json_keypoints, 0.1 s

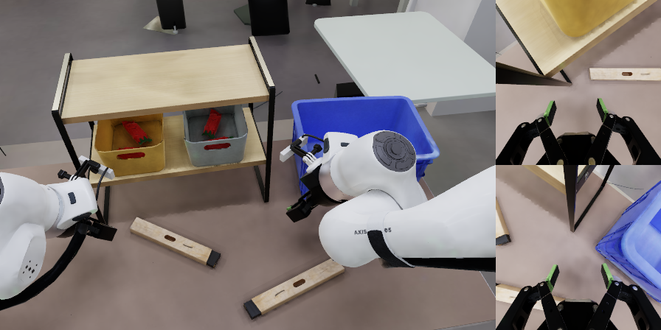R 468 -226 95, 49 21 -85, 59 -79 15, 88. L 477 243 86, 46 -16 -87, -50 -86 -11, 87. Camera -69 -11 806, 68 -11 -73, -16 -99 0
{"right": {"points": [408.6, -250.4, 196.0, 435.7, -183.1, 86.4, 499.5, -268.2, 102.6]}, "left": {"points": [421.7, 262.4, 190.8, 450.0, 197.2, 80.2, 504.2, 289.1, 91.9]}}

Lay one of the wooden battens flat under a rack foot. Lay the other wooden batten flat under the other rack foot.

{"right": {"points": [407.4, -252.2, 196.1, 441.1, -194.5, 88.3, 490.6, -258.3, 100.7]}, "left": {"points": [418.8, 258.0, 191.2, 454.1, 205.2, 81.5, 493.7, 276.1, 90.6]}}
